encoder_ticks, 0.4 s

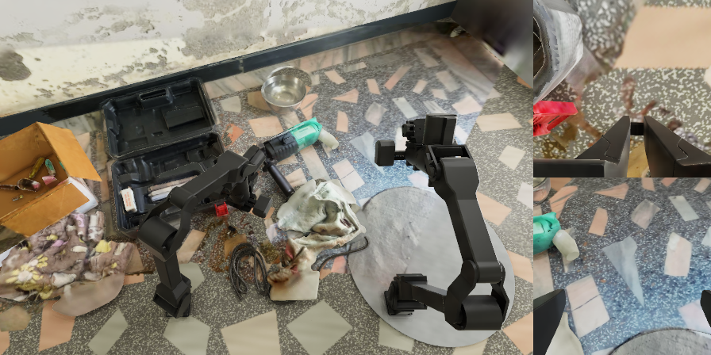R joints 0 69 73 -45 1 -1, 348 -312 285, 75 -2 -66, 0 -100 3, 86. L joints -33 105 77 -64 0 -8, 274 134 70, -2 0 -100, -41 -91 1, 7. Camera -153 37 965, 52 2 -86, 0 -100 -2
2047,2838,2884,1533,2059,2035,86,1677,3238,2928,1320,2051,1954,7

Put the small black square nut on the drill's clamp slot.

2047,2838,2884,1533,2059,2035,86,1690,3274,2987,1344,2064,2027,0
